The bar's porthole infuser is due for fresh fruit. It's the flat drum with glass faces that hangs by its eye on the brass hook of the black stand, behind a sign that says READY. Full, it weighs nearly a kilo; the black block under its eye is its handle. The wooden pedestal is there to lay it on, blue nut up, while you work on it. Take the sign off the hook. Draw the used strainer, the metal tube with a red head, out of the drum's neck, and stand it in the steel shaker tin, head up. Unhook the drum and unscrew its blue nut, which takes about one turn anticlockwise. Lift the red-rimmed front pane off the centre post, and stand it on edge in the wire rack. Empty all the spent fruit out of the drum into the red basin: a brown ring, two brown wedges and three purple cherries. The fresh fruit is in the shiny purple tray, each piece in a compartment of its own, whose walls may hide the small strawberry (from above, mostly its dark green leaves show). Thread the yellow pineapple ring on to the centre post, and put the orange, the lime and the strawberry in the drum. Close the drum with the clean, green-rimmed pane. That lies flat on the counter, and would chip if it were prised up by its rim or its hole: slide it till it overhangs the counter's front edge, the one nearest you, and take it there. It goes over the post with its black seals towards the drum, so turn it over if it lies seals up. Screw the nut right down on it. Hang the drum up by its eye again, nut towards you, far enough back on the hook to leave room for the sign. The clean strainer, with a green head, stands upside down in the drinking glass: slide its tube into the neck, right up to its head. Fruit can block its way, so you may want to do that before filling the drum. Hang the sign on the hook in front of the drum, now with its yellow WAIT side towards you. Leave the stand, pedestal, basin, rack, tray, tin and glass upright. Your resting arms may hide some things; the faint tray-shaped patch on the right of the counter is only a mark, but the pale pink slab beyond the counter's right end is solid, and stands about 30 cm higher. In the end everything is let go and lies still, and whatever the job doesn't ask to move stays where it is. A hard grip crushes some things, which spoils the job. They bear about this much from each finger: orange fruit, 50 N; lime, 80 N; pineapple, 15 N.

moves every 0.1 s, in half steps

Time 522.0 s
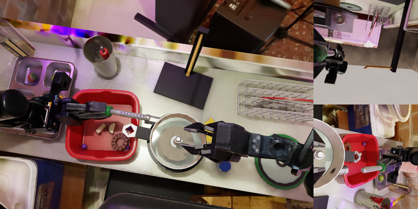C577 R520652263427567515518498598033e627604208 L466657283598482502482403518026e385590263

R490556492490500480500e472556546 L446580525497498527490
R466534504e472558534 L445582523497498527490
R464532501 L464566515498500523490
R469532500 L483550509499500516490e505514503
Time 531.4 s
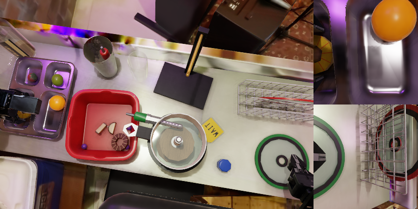C577 R609692251511570571599500485000e630580182 L383706293499600500483500401067e370594230

L497502496498500500494
L499502496498500500494
L499502496500500500494
L497502496500500500494
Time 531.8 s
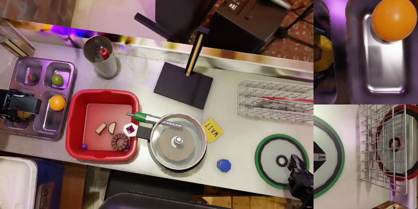C577 R609692251511570571599500485000e630580182 L383706293499600500483500401062e370594230

L497502496500500500495
L497502496498500500495
L497502496498500500507
L497502496
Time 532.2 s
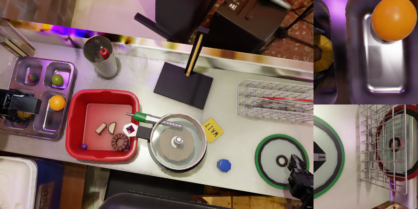C577 R609692251511570571599500485000e630580182 L383706293499600500483500401062e370594229

L497502496
L497502496
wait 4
L500484498
L500466498
L505440505
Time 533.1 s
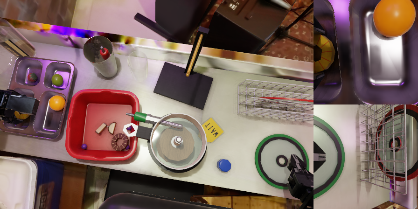C577 R609692251511570571599500485000e630580182 L382702291498600498483497402062e369594225

L506422509
L518402509
L528386509506500499500
L556392504506508497500
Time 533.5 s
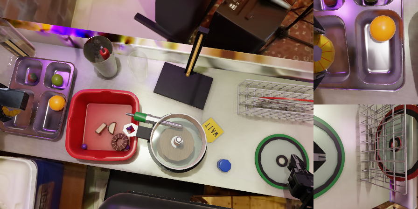C577 R609692251511570571599500485000e630580182 L386682290498600497482497402062e369595215

L579404497503518495500
L605428486500532492500
L621446483498540490500
L628456476496542491500
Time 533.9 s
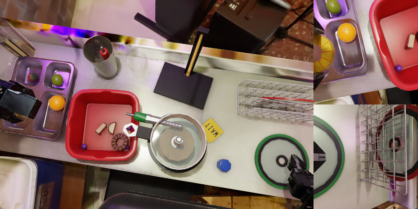C577 R609692251511570571599500485000e630580182 L407669286503600495461496408062e369595214

L630456477496544491500
L630456475496544491500
L628456476497546493500
L627456474497546493500
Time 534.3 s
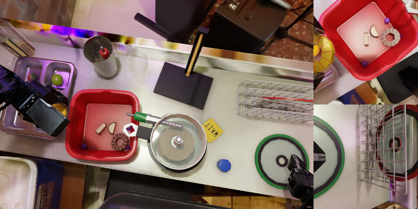C577 R609692251511570571599500485000e630580182 L434661280507599488434496425062e370591228

L627456474496544491500
L624458476499544492500
L622462477499544494500
L618468476501542496500
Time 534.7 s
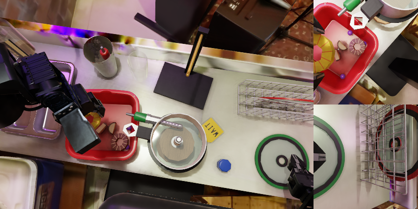C577 R609692251511570571599500485000e630580182 L459654274508598483414498449062e378583251

L612474479503540495500
L608484477506538497500
L602490479508534500500e600454597
L597496477511532502500e608458587
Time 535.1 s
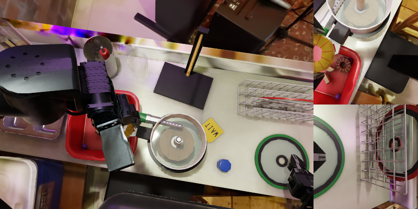C577 R609692251511570571599500485000e630580182 L481651270505599485404501472062e396574272

L594500482515532501500
L596502480513532502500
L596502478511532502500
L596502480512532500500
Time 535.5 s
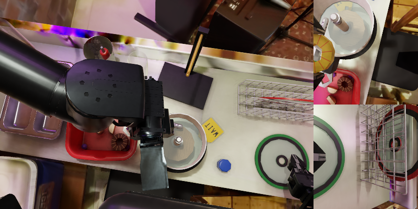C577 R609692251511570571599500485000e630580182 L501652266501600493400500495062e420570284

L596504480512532500500
L578502481510524500500
L560500484506520501500
L531500494504510499500
